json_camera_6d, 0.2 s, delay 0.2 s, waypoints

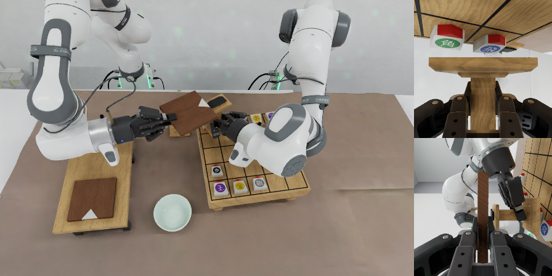R -99 -54 762, 96 -23 19, -2 59 81, 13. L 30 -72 889, -52 -41 75, -83 44 -34, 27. Camera 873, 2 -59 -81
{"right": {"position": [-0.099, -0.054, 0.762], "rotation": [0.292, 0.779, -0.555, -0.018, 0.585, 0.811], "gripper": 0.013}, "left": {"position": [0.030, -0.072, 0.889], "rotation": [0.193, 0.799, 0.569, -0.830, 0.442, -0.340], "gripper": 0.027}}

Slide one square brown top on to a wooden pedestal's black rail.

{"right": {"position": [-0.100, -0.053, 0.762], "rotation": [0.294, 0.778, -0.555, -0.016, 0.585, 0.811], "gripper": 0.000}, "left": {"position": [0.031, -0.073, 0.883], "rotation": [0.196, 0.794, 0.575, -0.826, 0.450, -0.340], "gripper": 0.000}}
